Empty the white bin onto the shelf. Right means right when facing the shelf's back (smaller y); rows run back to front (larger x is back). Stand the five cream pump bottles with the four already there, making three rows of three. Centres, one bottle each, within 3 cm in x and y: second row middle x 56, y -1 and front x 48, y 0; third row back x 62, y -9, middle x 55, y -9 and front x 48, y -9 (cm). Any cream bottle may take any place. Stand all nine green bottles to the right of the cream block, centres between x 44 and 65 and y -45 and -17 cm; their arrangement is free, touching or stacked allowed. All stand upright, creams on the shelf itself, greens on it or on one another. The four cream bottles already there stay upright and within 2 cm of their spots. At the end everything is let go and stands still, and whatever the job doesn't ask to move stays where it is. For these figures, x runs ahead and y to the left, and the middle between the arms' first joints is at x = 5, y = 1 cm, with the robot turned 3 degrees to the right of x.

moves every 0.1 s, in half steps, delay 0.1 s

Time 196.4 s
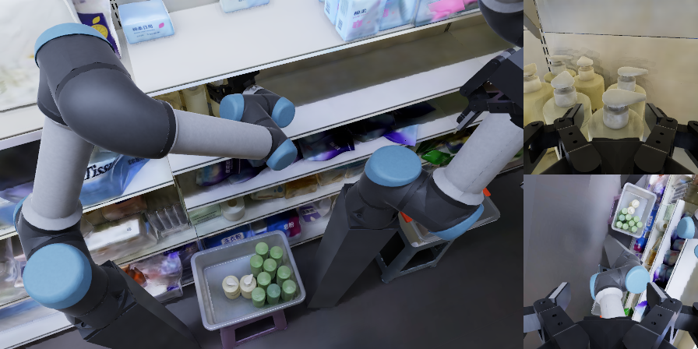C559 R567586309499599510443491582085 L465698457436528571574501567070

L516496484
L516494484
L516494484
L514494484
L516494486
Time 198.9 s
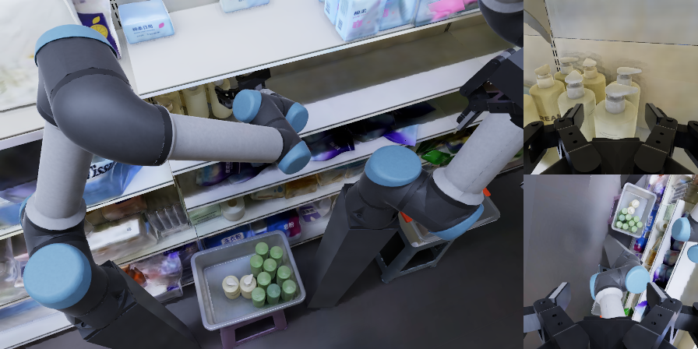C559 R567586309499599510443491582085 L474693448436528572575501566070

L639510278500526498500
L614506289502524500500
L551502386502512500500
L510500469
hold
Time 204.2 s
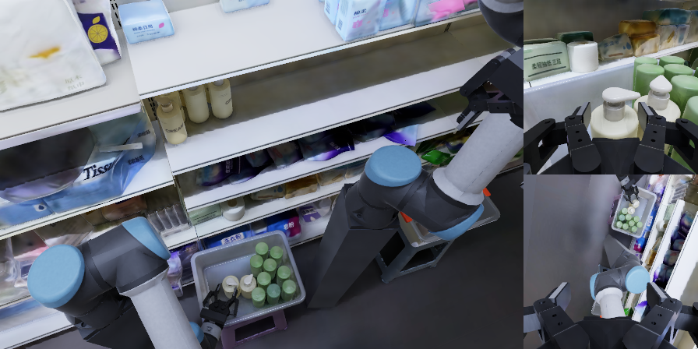C559 R567586309499599510443491582085 L466860340529526592595500470054

L508508517
L506508517
L506506513
L505506511
L505504505500500500460
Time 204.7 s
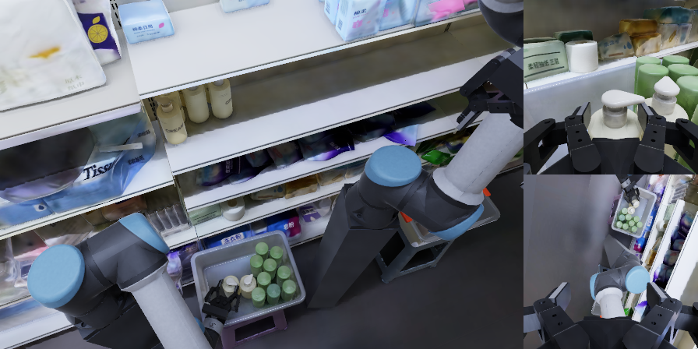C559 R567586309499599510443491582085 L467861343529526592595500470054

L502502500500500500460
L502502498500500500460
L502502498500500500463
L502502498500500500472
L502502498500500500472
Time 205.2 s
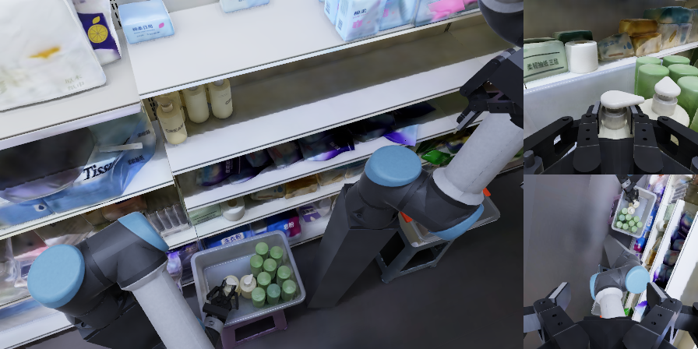C559 R567586309499599510443491582085 L467861344529526592596500470028

L500502498498500500472
hold
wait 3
L502494498
L502486498
L502474498
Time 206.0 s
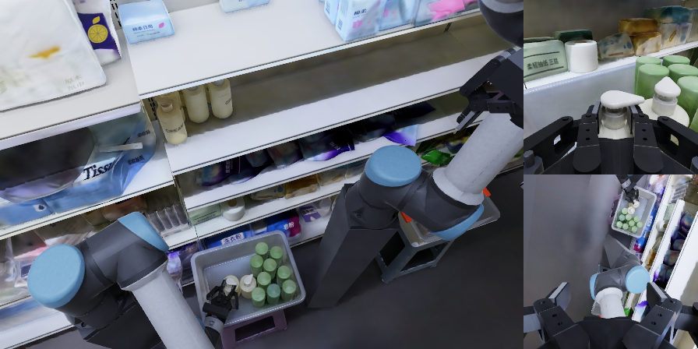C559 R567586309499599510443491582085 L467860344529526592596500470028

L500468498
L500466498
L502466498
L502466498
L502466498
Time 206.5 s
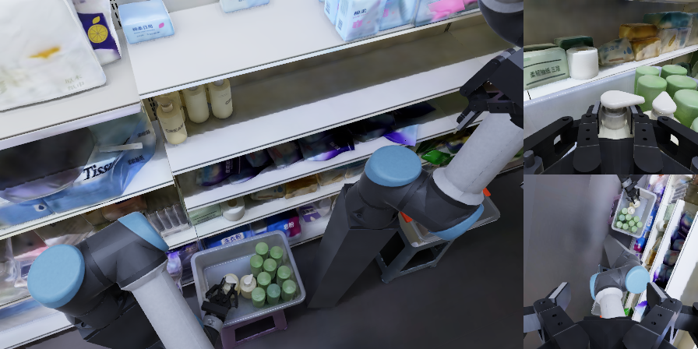C559 R567586309499599510443491582085 L467853344529526592596500470028

L502466496500492500490
L502466496500484500490
L502464496500478500490
L500466498500478500490
L500464500500478500490
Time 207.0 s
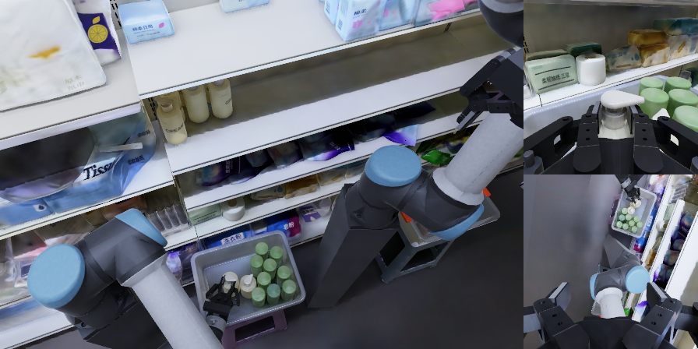C559 R567586309499599510443491582085 L467846344518526595598500481028

L500464500500478500490
L500462500502478500490
L502466498502478500490
L500464500500478500490
L502466500500478500490
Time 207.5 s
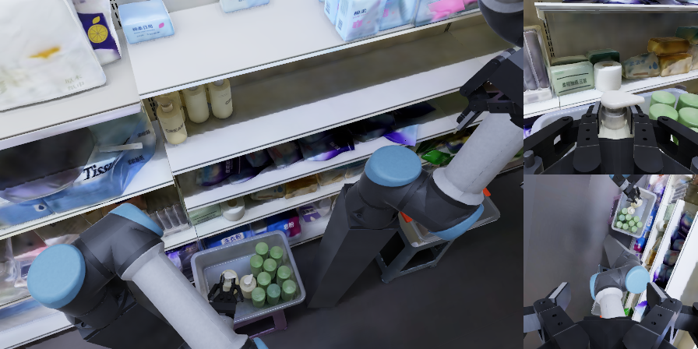C559 R567586309499599510443491582085 L467839344501526597600500499028

L502464498500478500490
L502466498500478500490
L502464498500478500490
L500464500500478500490
L502464498500478500490
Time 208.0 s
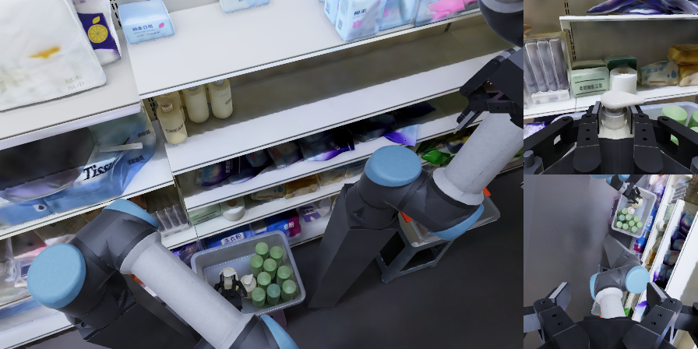C559 R567586309499599510443491582085 L467831344484526595599501516028

L502466498500478498490
L502464498500478498490
L502464498500476498490
L502464498500476500490
L502466498500478500490
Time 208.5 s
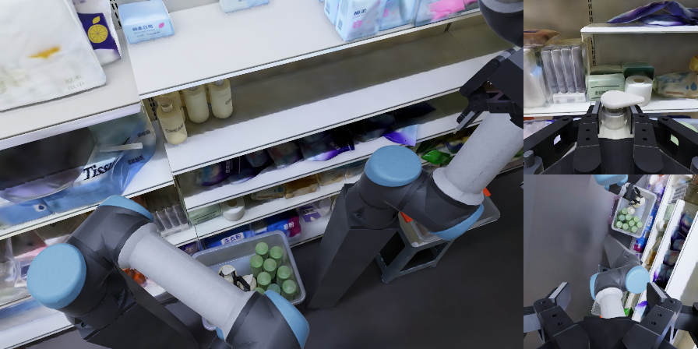C559 R567586309499599510443491582085 L466824344467526591594500534028

L504478499500488500490
L504490499
L504496499
L502496498
L502496498
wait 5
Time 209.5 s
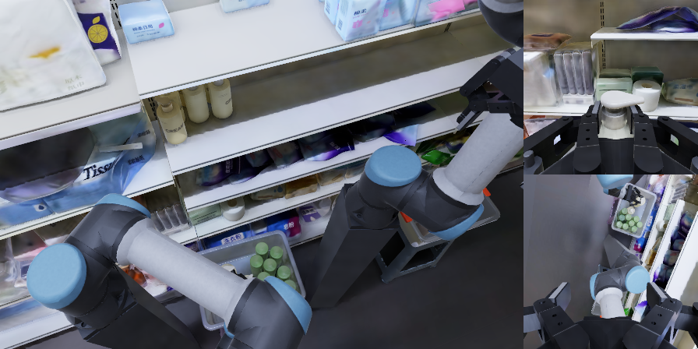C559 R567586309499599510443491582085 L467821343463526589592500539028

L506494501
L520474501500496500490
L540444503500490500490
L560410508500486500490
L576378520498484500490
L583348533498480500490
L578320552500478500490
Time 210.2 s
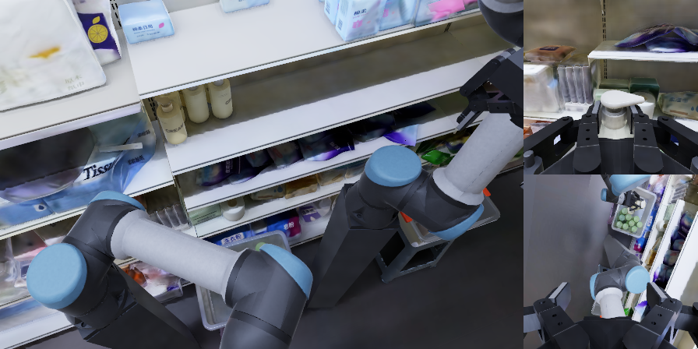C559 R567586309499599510443491582085 L480799346453526584588500548028

L568294571500476500490
L549274589500476498490
L527260602498474498490
L498256611500474500490
L471258613500474500490
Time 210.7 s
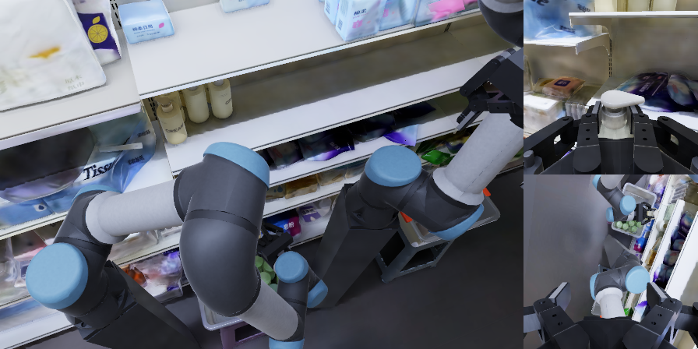C559 R567586309499599510443491582085 L489748366437526573576500565028

L446270608500476500490
L431288596500478498490
L423314581500482498490
L425348565500484498490
L436386546500488500490
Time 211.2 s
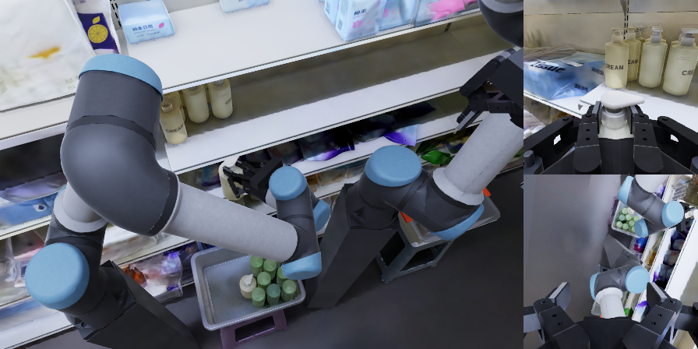C559 R567586309499599510443491582085 L473701387426526562564500577028

L458430529500492500490
L484470512
L499492504
L504500502
L504500502
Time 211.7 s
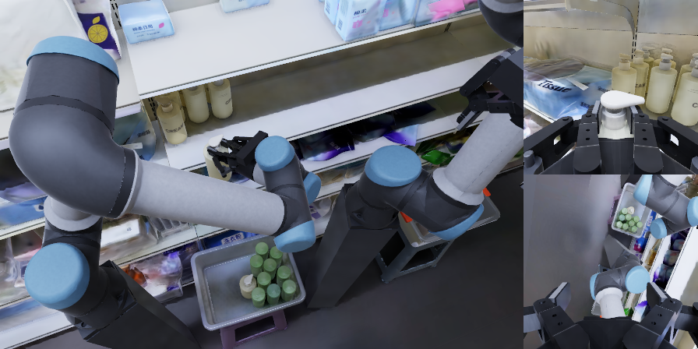C559 R567586309499599510443491582085 L468693391424526559561500579028

L504500502
L504500501
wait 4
L497504526498502500490
L480510590494502497490
L452514667494502497490
L420508714
L405498706
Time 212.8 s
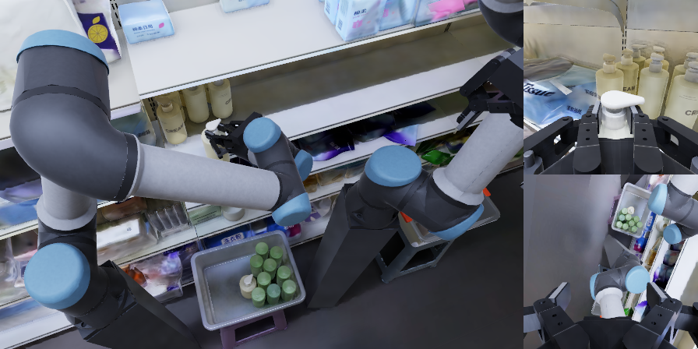C559 R567586309499599510443491582085 L461694415425529560562501578028

L419492645500498502490
L457496567
L488500517
hold
hold
